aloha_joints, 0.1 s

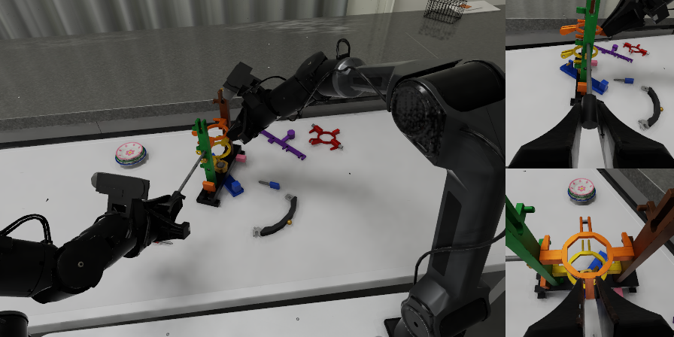R joints 17 106 -74 55 43 -83, 393 -28 143, 27 65 -71, 92 -39 -1, 8. L joints -68 68 -15 -62 -42 29, 226 91 131, 83 -41 -38, -40 -91 11, 15. Camera -172 -31 582, 72 -4 -70, -9 -99 -4
[-1.194, 1.183, -0.264, -1.075, -0.738, 0.504, 0.15, 0.303, 1.856, -1.299, 0.961, 0.758, -1.443, 0.08]

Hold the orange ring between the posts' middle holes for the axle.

[-1.183, 1.201, -0.272, -1.047, -0.739, 0.481, 0.00, 0.303, 1.856, -1.299, 0.961, 0.758, -1.443, 0.00]
